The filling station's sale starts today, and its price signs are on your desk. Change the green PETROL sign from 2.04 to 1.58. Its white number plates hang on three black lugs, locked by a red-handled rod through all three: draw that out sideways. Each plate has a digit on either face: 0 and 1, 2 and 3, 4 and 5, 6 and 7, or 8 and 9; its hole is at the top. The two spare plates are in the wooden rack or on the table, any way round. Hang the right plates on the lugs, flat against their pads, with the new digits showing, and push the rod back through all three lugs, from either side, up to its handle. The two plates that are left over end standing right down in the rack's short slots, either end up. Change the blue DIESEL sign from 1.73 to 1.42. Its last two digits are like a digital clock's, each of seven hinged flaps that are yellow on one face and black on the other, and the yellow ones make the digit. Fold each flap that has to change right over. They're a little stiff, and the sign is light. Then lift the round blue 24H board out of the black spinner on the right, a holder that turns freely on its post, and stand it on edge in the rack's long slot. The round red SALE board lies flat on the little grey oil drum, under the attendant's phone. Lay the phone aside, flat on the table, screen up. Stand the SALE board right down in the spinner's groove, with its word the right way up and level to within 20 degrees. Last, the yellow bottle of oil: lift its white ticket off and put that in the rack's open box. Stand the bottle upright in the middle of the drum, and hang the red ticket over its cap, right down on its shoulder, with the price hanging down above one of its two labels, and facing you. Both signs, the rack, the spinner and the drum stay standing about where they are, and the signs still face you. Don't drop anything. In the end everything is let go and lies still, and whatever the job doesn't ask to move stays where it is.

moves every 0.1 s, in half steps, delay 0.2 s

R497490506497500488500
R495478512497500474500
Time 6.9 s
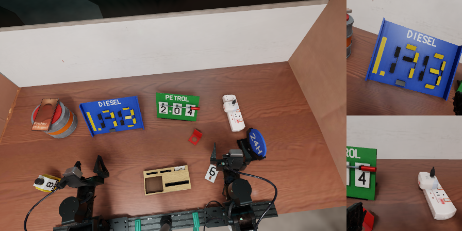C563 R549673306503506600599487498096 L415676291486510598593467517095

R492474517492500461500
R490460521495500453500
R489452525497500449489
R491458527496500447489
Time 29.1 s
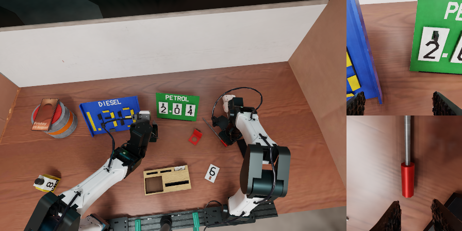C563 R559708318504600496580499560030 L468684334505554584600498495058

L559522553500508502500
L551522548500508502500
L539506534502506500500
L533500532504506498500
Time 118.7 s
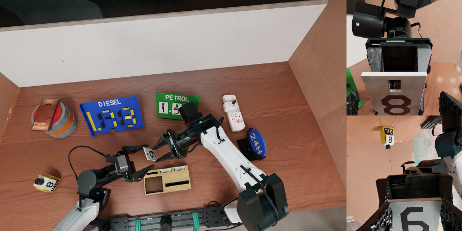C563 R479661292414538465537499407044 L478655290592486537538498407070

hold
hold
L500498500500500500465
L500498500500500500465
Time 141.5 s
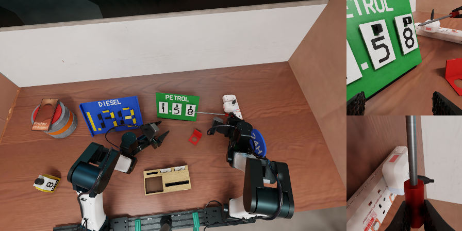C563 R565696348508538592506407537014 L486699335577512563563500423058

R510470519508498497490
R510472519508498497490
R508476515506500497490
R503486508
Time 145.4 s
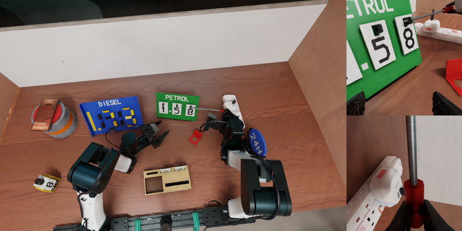C563 R559692351511534593504406534014 L486699335577512563563500423058

hold
R490504501498502502490
R478508502
R471504505
R471502507
R471500507
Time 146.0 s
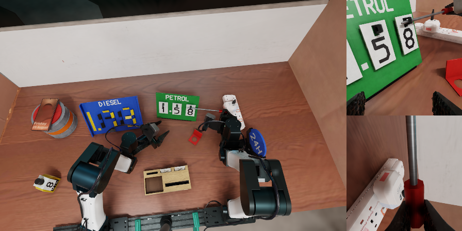C563 R557692351512534593504406534014 L486699335577512563563500423058

R469498509
R469498511
R467500510
R469500511
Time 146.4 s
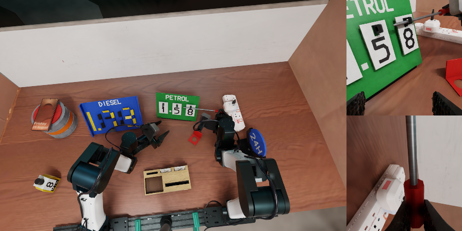C563 R552692351513535593504406534014 L486699335577512563563500423058

R471502511
R473504511
R475504511
R474504513
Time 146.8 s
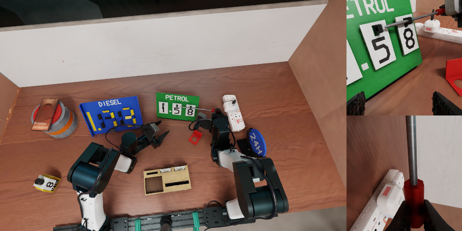C563 R548692351514534593504406534014 L486699335577512563563500423058

R472504513
R474504513
R483504512
R487504511
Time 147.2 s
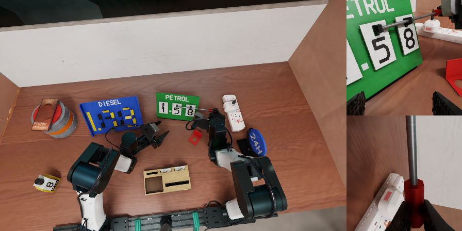C563 R545692352514534593504406534014 L486699335577512563563500423058

R489504511
R489504511
R491504511
R491504511
R493504507
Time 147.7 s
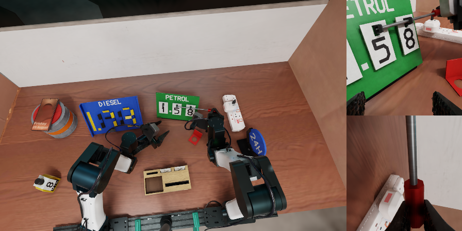C563 R544692352514534593504406534014 L486699335577512563563500423058

R497502506
R500502502
hold
hold
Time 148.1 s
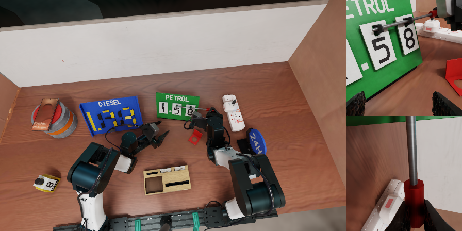C563 R543692353512535593504406535014 L486699335577512563563500423058

hold
R492502501
R480500502
R474500503
R474500501
R476500499
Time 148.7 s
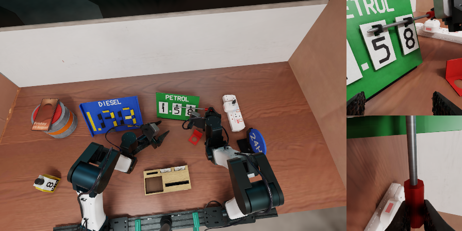C563 R540692354510535593504406534014 L486699335577512563563500423058

R476500499500506500490
R476500499500506500490
R476500501
R478500502
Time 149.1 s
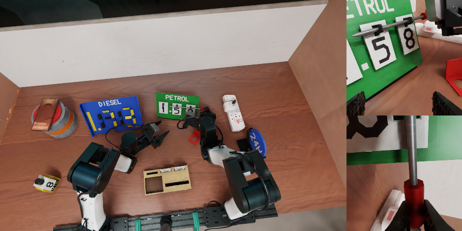C563 R535692354511534593504406534014 L486699335577512563563500423058

R478500500
R480500500
R482500500
R486500500
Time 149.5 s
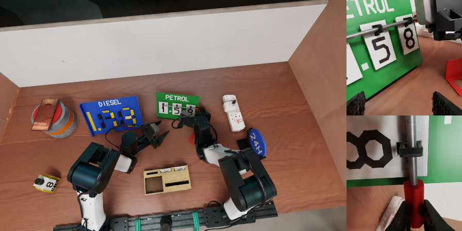C563 R530692355511534593504406534014 L486699335577512563563500423058

R488500499
R488500499
R488498499
R490500499
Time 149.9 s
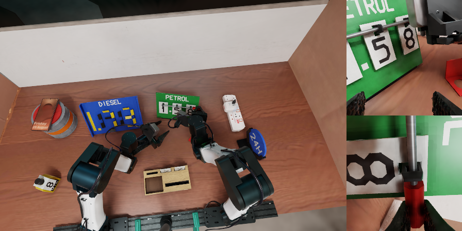C563 R527692355511534593504406534014 L486699335577512563563500423058

hold
hold
hold
hold
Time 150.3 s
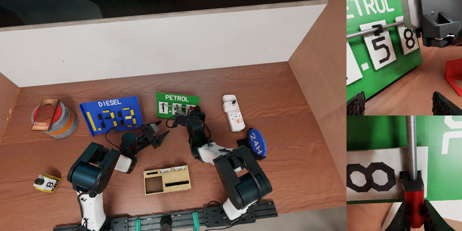C563 R525692355512534593504406534014 L486699335577512563563500423058

hold
hold
hold
hold
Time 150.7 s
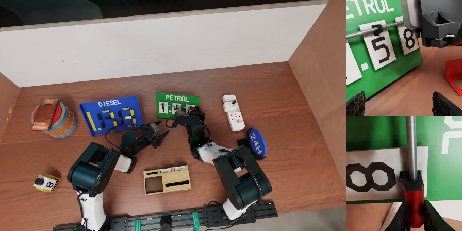C563 R525692355513534593505406534014 L486699335577512563563500423058

hold
R502498496500500500514 L475488493496494502500
R505496492500500500513 L447474488494490503500
R505496490500500500510 L437460485494488503500
R506492483 L429448490498486502500
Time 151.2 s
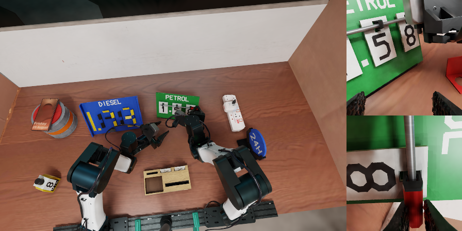C563 R525692355513534593505406534021 L484701335576515564565498424058

R505490474 L427458490496486502500
R506484466 L419472489494484503500
R509490469 L447476486498492502500
R510498459498502504500 L449478486498492502500
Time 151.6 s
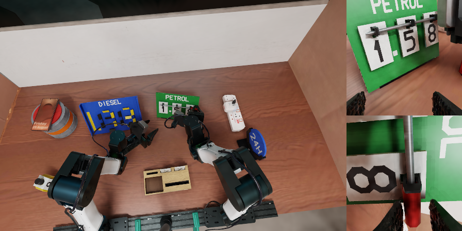C563 R523691354512534593504406533026 L471696336568521571573495432058

R508500449495504506500 L441484484492492503500
R502494440497504506500 L423482486490488503500
R505494454499504506500 L449476486500494502500
R499502474498506514500 L453472489502494500507
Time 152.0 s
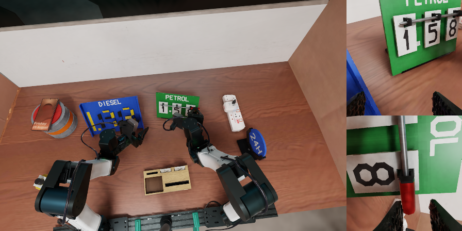C563 R522689350511534593506406534026 L459696336560528575579491440058

R491512487496508520500 L447478488496494500507
R477512493497508528500 L428474492494488499500
R482504500499508524500 L450468495502494500500
R480504502499510526500 L452468495502494500500
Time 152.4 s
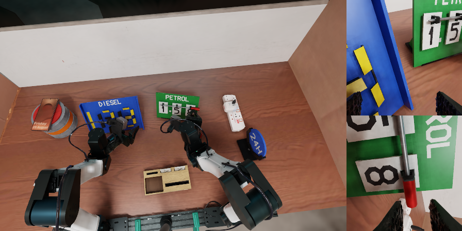C563 R519688346510536593512407534026 L447695337553532579585488448064

R478510500497510528500 L444472494498492500500
R472510499497510532500 L426470496496488500500
R484508498499508526500 L450462501504494500500
R484508498499510526500 L452460501504494500506
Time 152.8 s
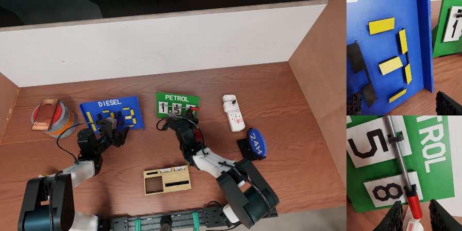C563 R513688347507537593526410534026 L436696335545539580589483458064

R478510498497510528500 L446466498498494498506
R468508497497510532500 L428466500496488498500
R480506498497508526500 L451462505504494500500
R478508498497510530500 L455456509508496501500
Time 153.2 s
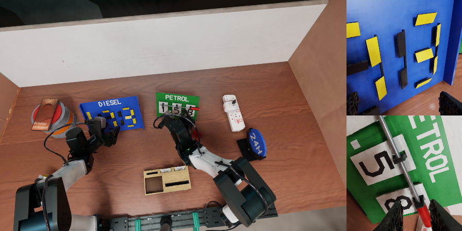C563 R508688347505538592539414533026 L424696335538544581592478468070

R472510495494512534500 L446454512506496499500
R470510495495512532500 L446454514506494499500
R462508494496514538500 L473460511508500501500
R458506494495516544500 L500474504506506501500
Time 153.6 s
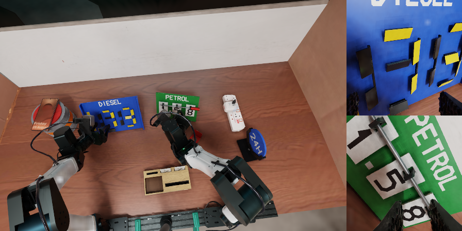C563 R501688346502540592552422533026 L413694336532546583594476477070

R449508490493518549500 L510482501506508501500
R447506490492520551500 L508480503506508501500
R445506490492520553500 L508480503506508501500
R445506488492522553500 L508480503508506501500
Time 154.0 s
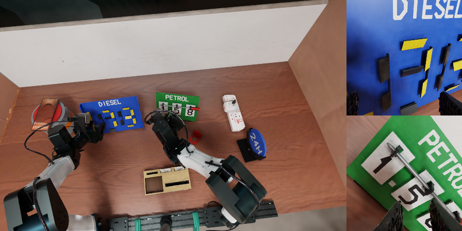C563 R492687345498543590569435532026 L410692336531546583595476478070

R443508488490522553500 L506484501506506501500
R441506488490524555500 L504488500
R437506487490524555500 L502488500
R435506487490524553500 L500490500
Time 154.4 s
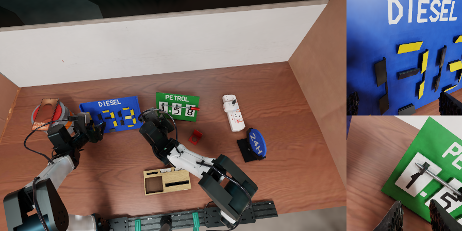C563 R480687342493546589585456529026 L411691337533545583594476476070

R439508491489524549500 L500490502
R446510494490522541500 L498492502
R458510497492520535500 L500494502
R474510499495516526500
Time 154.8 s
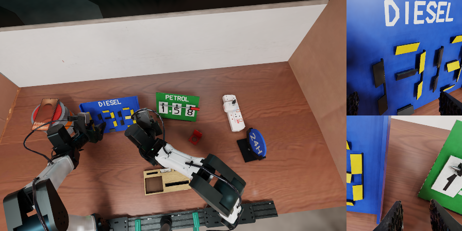C563 R467686340489549587595481523026 L411690337534544583594477475070

R487516509496514518500
R494520517497510510500
R496522520497508506500
R500522520498508502500
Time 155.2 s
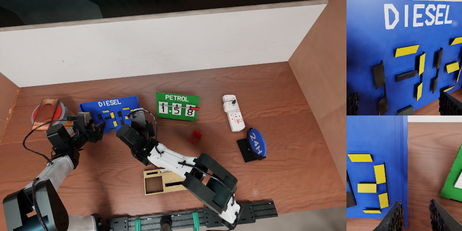C563 R460686339487549586598496517026 L411690337533544583594477474070

R502520520498506502500
R504520521498506502500
R504520521498506502500
R504520519
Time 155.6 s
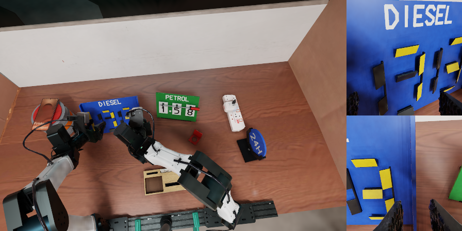C563 R457687341487549586599499515026 L411690337533544583594477474070

R508518515
R513516511
R513514511
R513514511
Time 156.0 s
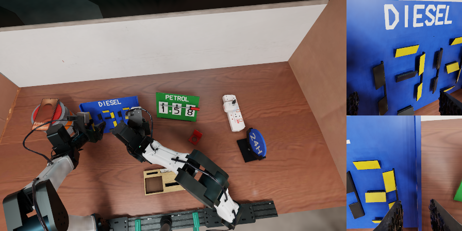C563 R456688342487549586599500514026 L411690337533544583594477474070

R513514511
R513514509
R511508509
R510504505
R504504502
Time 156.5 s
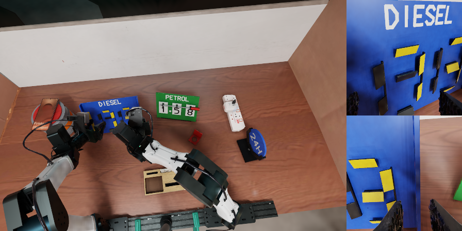C563 R456690343488549586599500514026 L411690337533544583594477474070

R502504500
R502504498
R502504498
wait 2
R502504498
R502504498
R502504498
R502504498
R501512512 L505510509
R499518524 L510518515498500500500
R499522528 L512526517
